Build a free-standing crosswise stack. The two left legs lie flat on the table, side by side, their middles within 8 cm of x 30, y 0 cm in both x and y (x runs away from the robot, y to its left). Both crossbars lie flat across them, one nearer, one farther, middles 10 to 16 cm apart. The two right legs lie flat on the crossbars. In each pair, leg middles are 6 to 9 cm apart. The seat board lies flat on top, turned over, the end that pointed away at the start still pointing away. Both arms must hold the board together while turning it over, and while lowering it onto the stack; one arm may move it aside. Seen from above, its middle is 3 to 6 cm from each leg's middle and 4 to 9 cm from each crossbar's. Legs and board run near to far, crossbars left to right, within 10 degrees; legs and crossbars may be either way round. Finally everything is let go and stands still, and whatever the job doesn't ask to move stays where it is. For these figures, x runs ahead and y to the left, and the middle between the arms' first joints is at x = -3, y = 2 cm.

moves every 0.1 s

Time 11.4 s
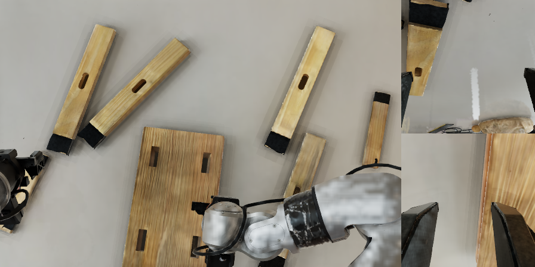C573 R509727286503597525400500510028e550665277 L433711304498587549400500495056e422668242

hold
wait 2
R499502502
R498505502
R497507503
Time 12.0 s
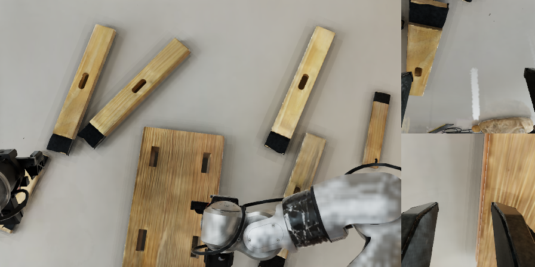C573 R508727286503597525401500511028e550665277 L433711304498587549400500495056e422668242

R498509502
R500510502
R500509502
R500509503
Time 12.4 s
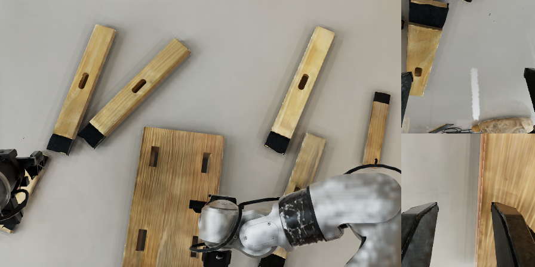C573 R508729287503597525401500511028e549666277 L433711304498587549400500495056e422668242

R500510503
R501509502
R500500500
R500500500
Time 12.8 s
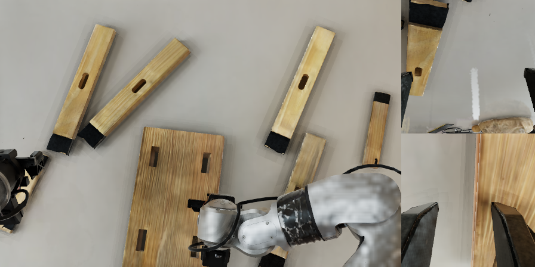C573 R508730287503597526401500510028e549667278 L433711304498587549400500495056e422668242

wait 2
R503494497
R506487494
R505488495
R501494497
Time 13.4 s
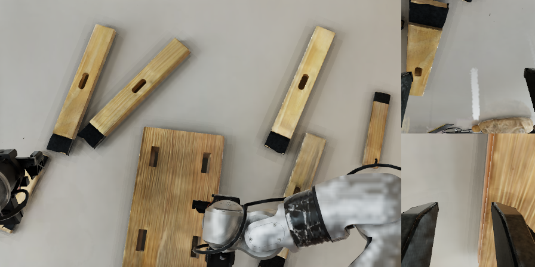C573 R509727286503597525401500511028e550665277 L433711304498587549400500495056e422668242

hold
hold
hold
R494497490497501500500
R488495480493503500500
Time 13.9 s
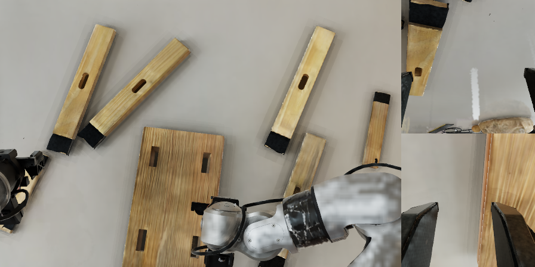C573 R508726284503597523401501511028e549665277 L433711304498587549400500495056e422668242

R482494473491503501500
R482493471492502501500
R485494476494501501500e482493505
R489495481496500502500e484490504
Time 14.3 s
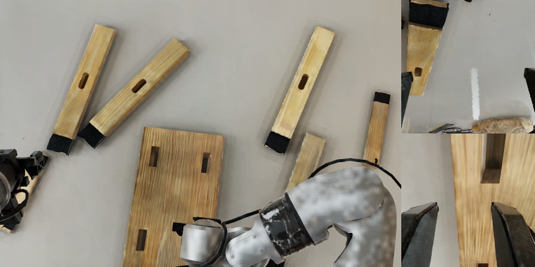C573 R502723275502599515401500512028e543665279 L433711304498587549400500495056e422668242

R496498489
R501502492
R501502498
R501502499
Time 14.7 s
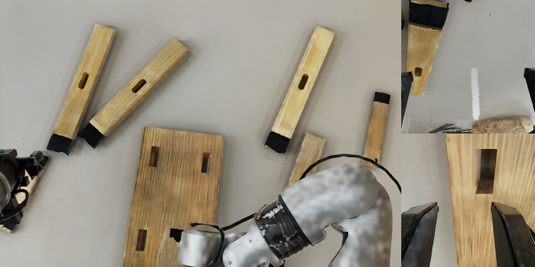C573 R501723273502599514401500512028e542663279 L433711304498587549400500495056e422668242

R501502499
hold
hold
hold
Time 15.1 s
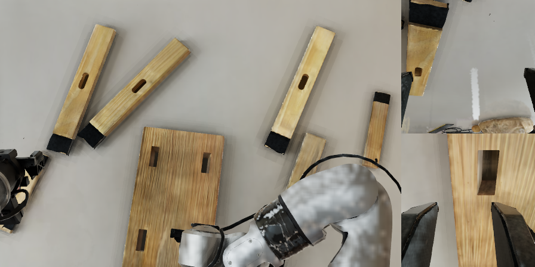C573 R502723273502599513401500512028e542664279 L433711304498587549400500495056e422668242

hold
R500503499
R500506498
R500508498501500499500
R500505500
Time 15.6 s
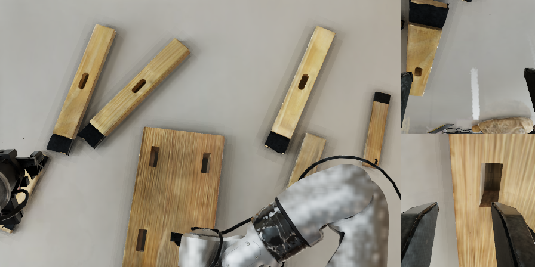C573 R502725272503599513401501512028e541664279 L433711304498587549400500495056e422668242

R499505501
R500506500e495498501
R499508499e494499501
R501506500
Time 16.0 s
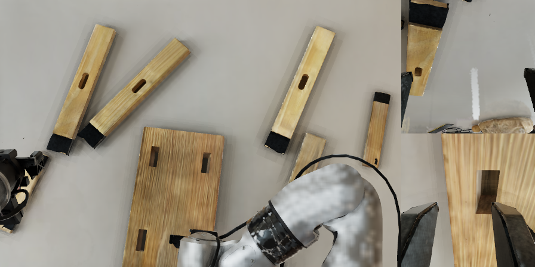C573 R501727272502599515401500512028e539664279 L433711304498587549400500495056e422668242

R501506500
R501507500501500500500
R501508500
R501509501
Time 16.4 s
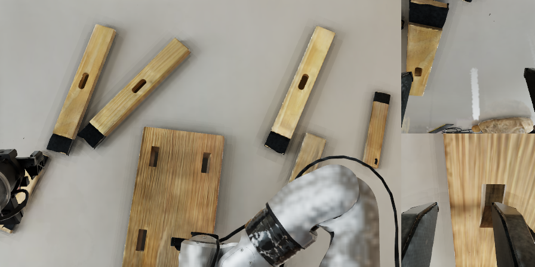C573 R502729271503599514401501512028e538666279 L433711304498587549400500495056e422668242

R500508503
R500508503
R500508502
R499509502
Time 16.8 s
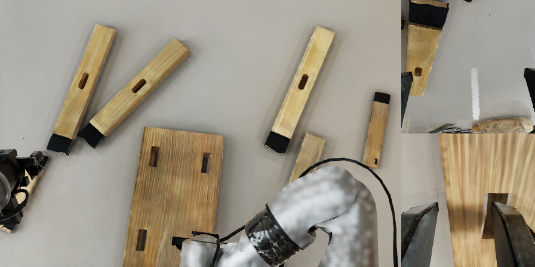C573 R502732272503599515401501512028e538667279 L433711304498587549400500495056e422668242

R499508502
R499508503
R499509503
R500500500500500500500
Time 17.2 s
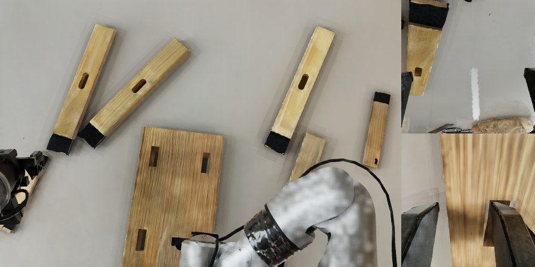C573 R502733272503599515401502511027e538668279 L433711304498587549400500495056e422668242

R500500500500500500500
R501500499
R501500499
hold
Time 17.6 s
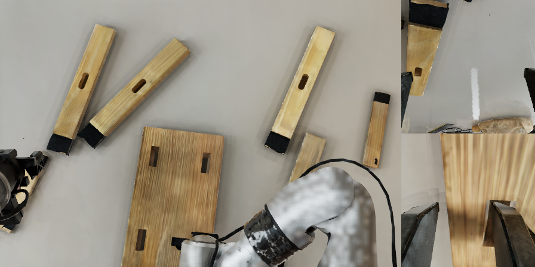C573 R502733272503599515401502511027e538668279 L433711304498587549400500495056e422668242

R501500499500500500472
R501500499500500500472
R502500499500500499479
R501500500500500499479
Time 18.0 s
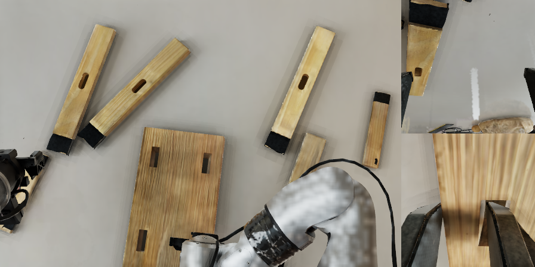C573 R502733272502599515401501511022e538668279 L433711304498587549400500495056e422668242

R501500500500500499479
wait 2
R501492503503500500490
R501484506506500501490
R499478512510501503490
R494475518513501505490
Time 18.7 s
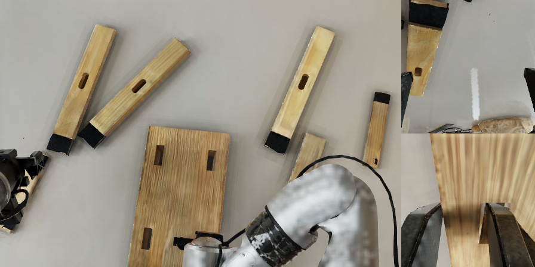C573 R504729273505598521401503511022e538664279 L433711304498587549400500495056e422668242

R492473527517502507490
R492471533519501507490
R494470537520501508490
R496470537520501507490
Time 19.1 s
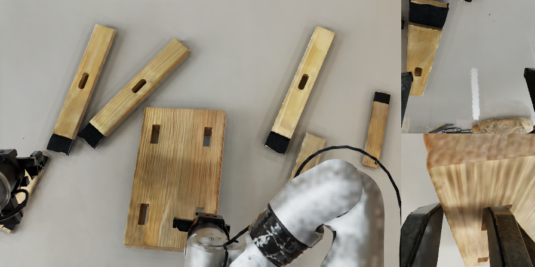C573 R503720283502592539401496512021e539657279 L433711304498587549400500495056e422668242

R509474532517499507490
R520476528515496507490
R536483518509493505490 L511504507498507500500
R539489509505489504490 L521507515495514500500
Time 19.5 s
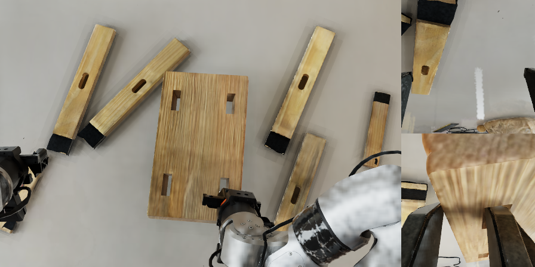C573 R515713292497586551401490511021e552650274 L437711307502587549400502500056e424668245

R543492505502488503490 L534514525492524502500
R542494503501487502490 L539522529489530504500
R542495502501486502490 L537525529492533506500
R544497503501487501490 L529525527496532507500
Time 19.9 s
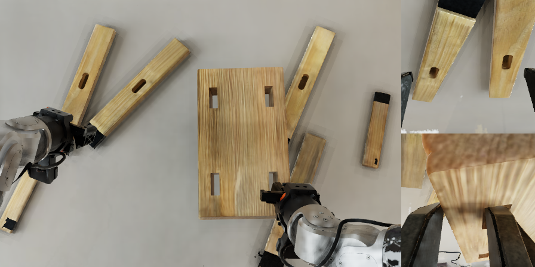C573 R532711294490585551401488500021e572644257 L454715319520590539408505538056e434668262

R548497504501488501490 L522522522500529505500
R549498505500488500490e518512452 L519519519502527503500
R551498504499489500490 L511517512501519503500
R552495506500489499490 L507510511502514502500
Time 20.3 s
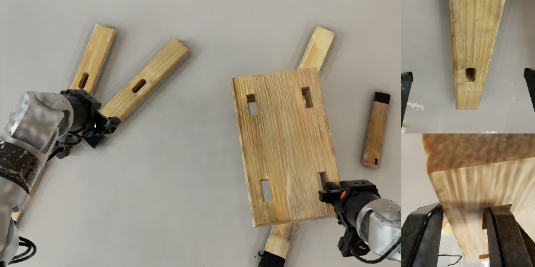C573 R551711294483587547401487489021e579647240 L463721325530590532423503564056e442663269

R546490510503491500490 L501504506502507502500
R543490510503492500490 L497500505502503502500
R533491509503494500490 L497498503
R525490510503496501490 L498498502
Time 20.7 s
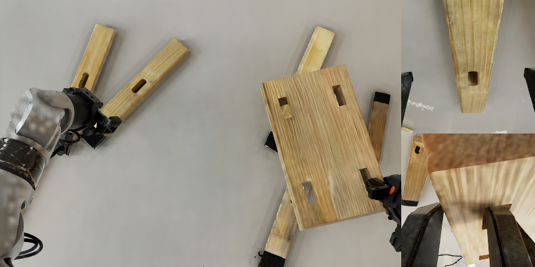C573 R565710296480587545403488481021e580648236 L463722326531590531425502567056e444663270

R512491509504498501490 L499498502e503492502
R504492508504499501490 L499497502e503492502
R499493507504499502490
R498493507504499502490 L499502499
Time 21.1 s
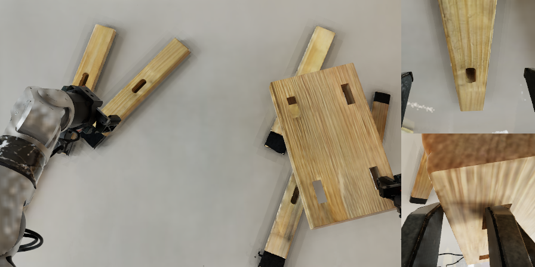C573 R567710296480587545403488481021e580648236 L463721326530590532426500568056e444661271

R498493507504499502490
R498493507504499502490
R499494507503499502490
R500496504
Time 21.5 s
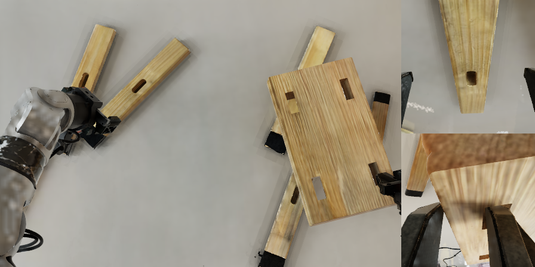C573 R567708297478585547403487479021e580648236 L462722326530590532426501567056e444661271

R500498502 L500499502
L500498502
L501498501
hold
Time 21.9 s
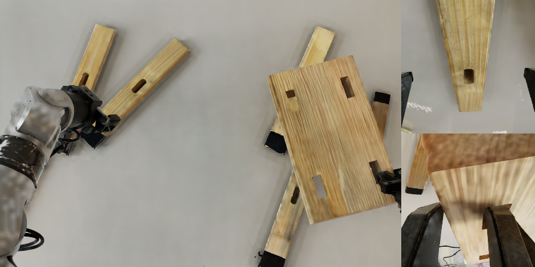C573 R567708298478585548403487479021e580648236 L462722326530590532426500567056e444661271

hold
hold
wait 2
L504511505
L509523510500499500500
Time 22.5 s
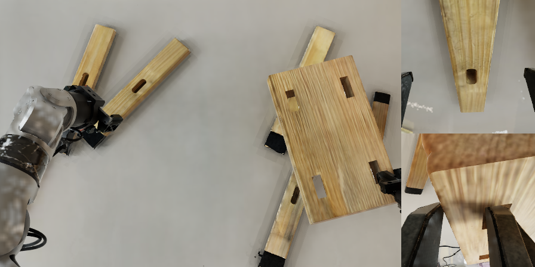C573 R567708298478585548403487479021e580648236 L465723327531590532426501568056e446663271

L507529512
L498528510501497502500
L493523507501498502500
L492521504
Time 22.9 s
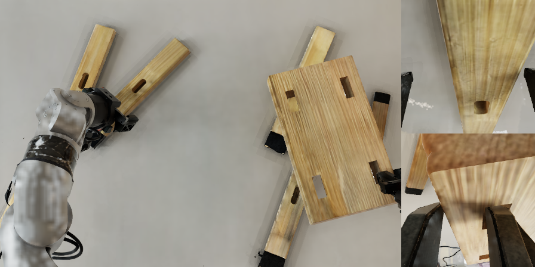C573 R567708298478585547403487479021e580648236 L468733330532589532426503567056e455671274

L491513502501499503460
L490505502501499503460e502502500
L492502499500500503460
L496503499500500502466
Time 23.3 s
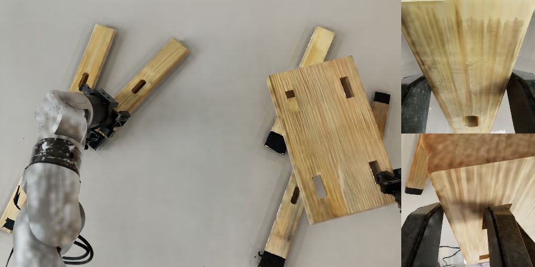C573 R567708298478585547403487479021e580648236 L466735330531589533425501566035e457673274

L498503498500500501466
L498503498499500501466
L498490498
L498476499
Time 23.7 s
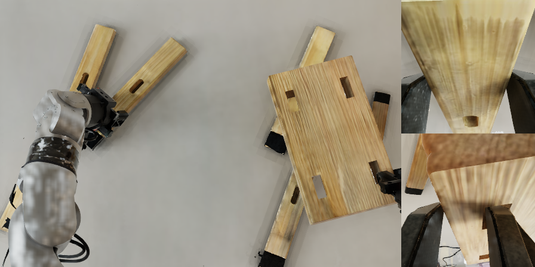C573 R567708298478585547403487479021e580648236 L465732330529590533425500566035e455671274

L510469488500496500490
L524470478500492499490
L543482458498486498490e474469490
L558492447498482497490e485484492
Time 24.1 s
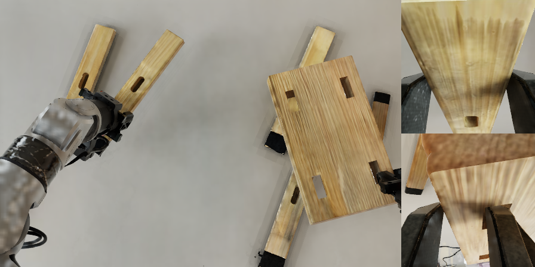C573 R567708298478585547403487479021e580648236 L471723324521589540416496554035e445661271

L559499440497477497490
L556502438497475497490
L556496442499473496490
L554493443500473496490
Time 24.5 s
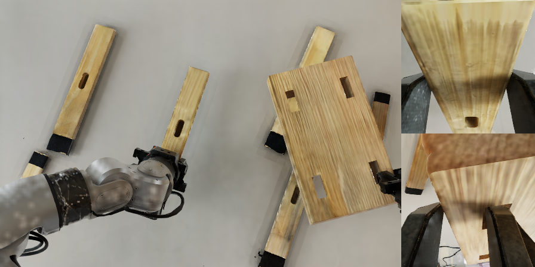C573 R567708298478585547403487479021e580648236 L491725304510590543404497527035e447665271

L549493448500473497490
L543493452500474497490
L531502465500478497490
L522511475501483497490
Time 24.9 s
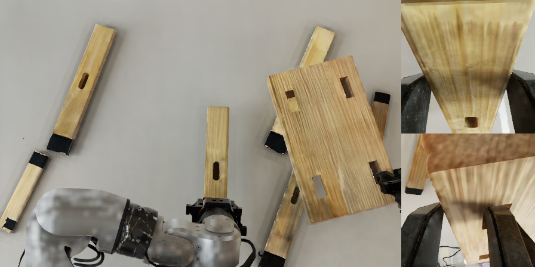C573 R567708298478585547403487479021e580648236 L507726288500590543400499502035e462675274

L509516490502489498490e522507499
L504517497502494499490e514499500
L499511501
L501507497
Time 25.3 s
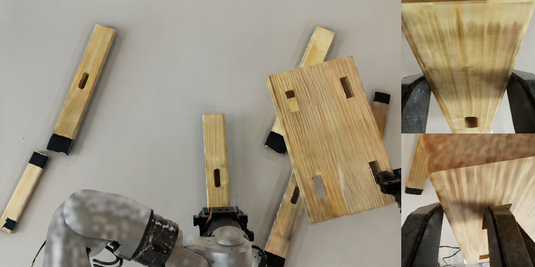C573 R567708298478585547403487479021e580648236 L508731287496589546400498495035e467676274

L503501497
L503499497
L503499497
L503499497
L503499497
L503499497
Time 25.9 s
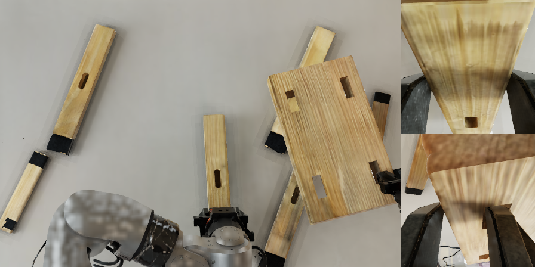C573 R567708298478585547403487479021e580648236 L508731287496589546400499494035e467676274

L502499498
hold
hold
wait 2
L500504500
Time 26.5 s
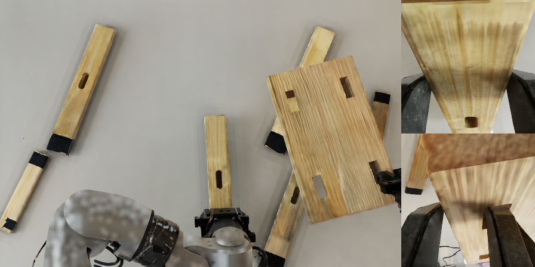C573 R567708298478585547403487479021e580648236 L509731287497589545400500494035e467677274

L500508500
L499511501
L498511502e504496501
L499507503501500500515e504494502
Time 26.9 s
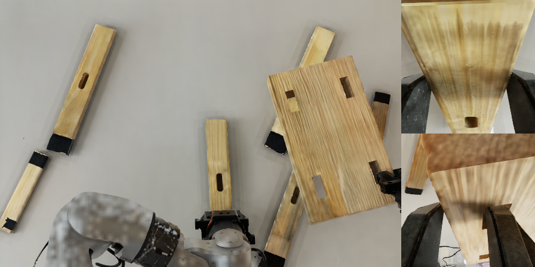C573 R567708298478585547403487479021e580648236 L509733286498590544400500495035e468678274

L497504503501500501515
L497502502500500501512
L497501503
L498500503
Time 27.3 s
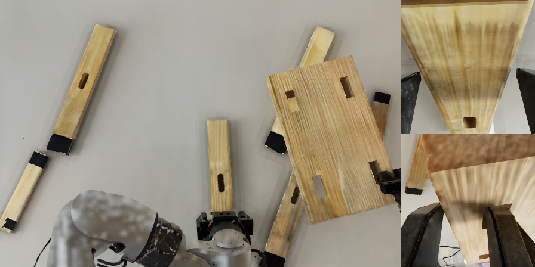C573 R567708298478585547403487479021e580648236 L509734286498590544400501495048e469676274

L498500503
L498500502
L499486500
L499471499
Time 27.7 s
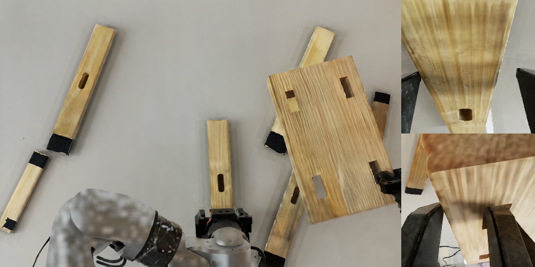C573 R567708298478585547403487479021e580648236 L508732287497589545400499495048e467674275

L490465506500503498510
L480467514499505497510e468462505
L464484529499510496505e449464498
L457500535498514495500
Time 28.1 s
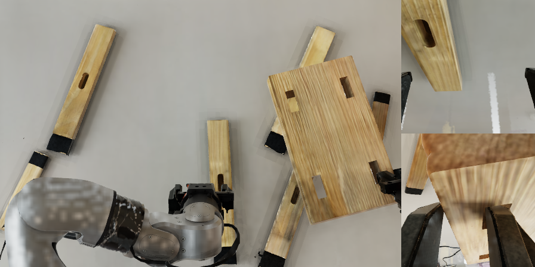C573 R567708298478585547403487479021e580648236 L498722296503588547400503500057e456662275

L447511539498515497500
L447509541500516498500
L444504544502515499500
L439502544503513501500
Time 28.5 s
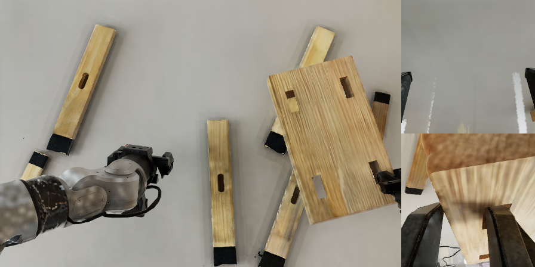C573 R567708298478585547403487479021e580648236 L480724308513588546401507514057e441657268

L436498542504511503500
L434495541505509504500
L440493537505507505500
L445492533505505505500
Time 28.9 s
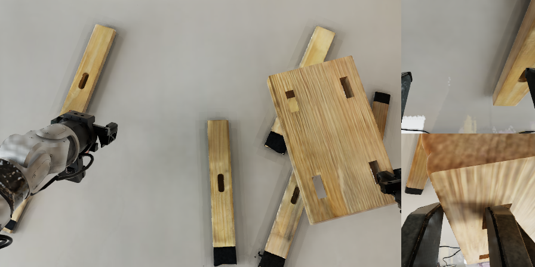C573 R567708298478585547403487479021e580648236 L457723322518586548404505527057e437655265

L457493525504504504500
L467495519503502503500
L479498510502501503500
L487499505
